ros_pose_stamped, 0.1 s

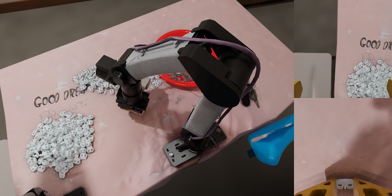R 188 -106 12, -2 0 -100, -68 -73 2, 16. L 282 272 305, 49 0 -87, 0 -100 0, 94. Camera -120 0 699, 42 -21 -88, -44 -90 0
right_pose: {position: {x: 0.1882, y: -0.1057, z: 0.0115}, orientation: {x: 0.931, y: -0.365, z: -0.010, w: 0.006}}
right_gripper: {position: 0.0162}
left_pose: {position: {x: 0.2815, y: 0.2716, z: 0.3050}, orientation: {x: 0.967, y: 0.000, z: 0.254, w: 0.002}}
left_gripper: {position: 0.0944}

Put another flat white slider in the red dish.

right_pose: {position: {x: 0.1907, y: -0.1038, z: 0.0378}, orientation: {x: 0.932, y: -0.361, z: -0.007, w: 0.003}}
right_gripper: {position: 0.0089}
left_pose: {position: {x: 0.2814, y: 0.2716, z: 0.3051}, orientation: {x: 0.967, y: 0.000, z: 0.254, w: 0.003}}
